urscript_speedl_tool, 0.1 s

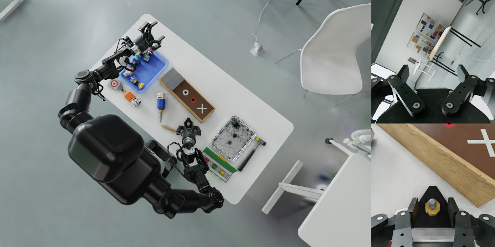R 21 1279 229, 0 71 71, 100 0 -1, 45. L -130 1088 714, 75 -1 66, 35 86 -38, 87. Camera 1316, 0 98 18, 100 0 0

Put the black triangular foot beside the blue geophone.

speedl(in_tool([0.017, 0.001, -0.010, 0.01, -0.02, -0.02]), a=5) # right
rq_move(255) # right
speedl(in_tool([0.073, 0.052, -0.016, -0.70, 0.14, 0.24]), a=5) # left
rq_move(44) # left
